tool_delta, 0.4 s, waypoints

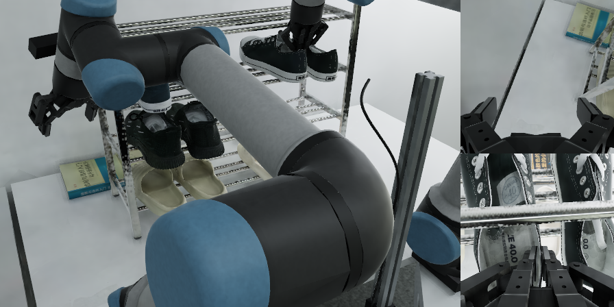R 176 355 1147, -2 94 35, 92 -12 36, 5. L -306 386 801, -36 87 34, 69 0 72, 85. Camera 787, 0 49 87, 100 0 0

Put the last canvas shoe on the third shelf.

R504502507500500500495 L500500500500500500501
